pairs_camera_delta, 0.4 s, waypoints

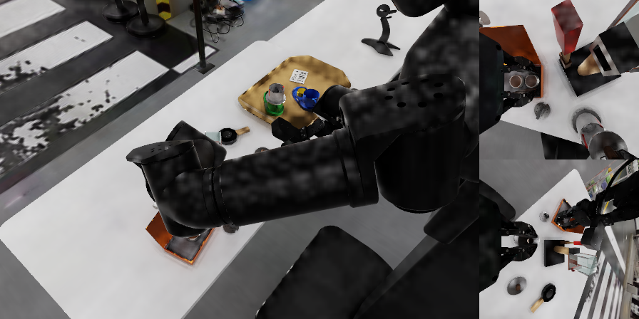R 60 51 999, -67 46 58, 0 -79 62, 15. L -114 174 1003, 0 61 79, 89 35 -27, 39. Camera 918, 0 -62 -79

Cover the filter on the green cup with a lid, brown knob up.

R: position x=+30 y=-81 z=+35 rotation rx=-0.3 ry=+3.5 rz=+4.5 grip=-15 | L: position x=+0 y=+4 z=-1 rotation rx=-1.0 ry=-0.4 rz=+0.2 grip=-39
